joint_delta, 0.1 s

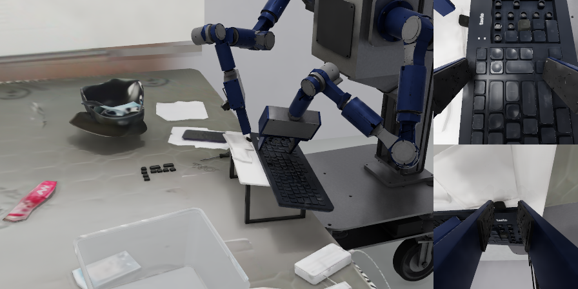R joints -41 117 77 -51 11 110 53, 388 33 179, -22 21 -95, -37 -92 -12, 27. L joints -107 -66 135 -127 -50 85 42, 338 144 158, 1 -59 -81, -96 21 -17, 86. Camera 1057 1640 914, -31 -86 -41, -94 34 0

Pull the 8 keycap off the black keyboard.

R472514426427468506525501 L495498504503499508490500
